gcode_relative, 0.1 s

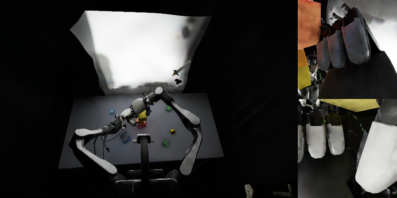R 414 12 199, -55 -9 -83, 15 -99 0, 50, tips 39 111 70, 42 34 77, 26 76 4, 40 74 -8, 53 73 -26. L 434 36 87, -22 -97 -7, 97 -22 -1, 51, tips 35 -111 73, 35 -34 76, 20 -73 12, 33 -72 -2, 47 -71 -15. Camera -119 -6 1283, 53 -3 -85, -6 -100 0

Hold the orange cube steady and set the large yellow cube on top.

T1 G91 G1 X5.0 Y2.2 Z-2.9 A-0.1 B-0.1 C-0.4 S0.1
T2 G91 G1 X0.0 Y0.0 Z0.0 A0.0 B0.0 C0.0 S45.6
